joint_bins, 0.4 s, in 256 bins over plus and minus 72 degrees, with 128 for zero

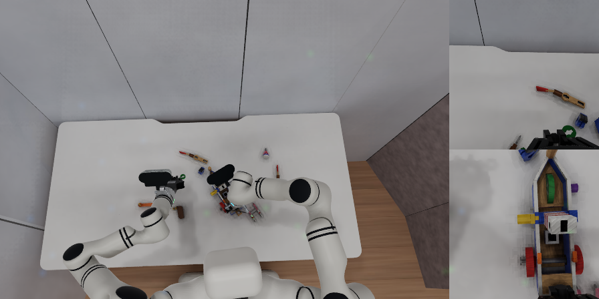R joints 94 100 3 63 105 -50 -139, 306 -26 71, 0 0 -100, 52 -85 0, 14. L joints -28 -88 -47 -109 -15 68 -251, 406 196 121, 59 -5 -80, -1 -100 5, 13. Camera 68 22 1350, 34 -1 -94, -3 -100 0

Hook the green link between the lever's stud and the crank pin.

128 128 128 128 128 128 128 0 119 147 147 132 115 96 181 0
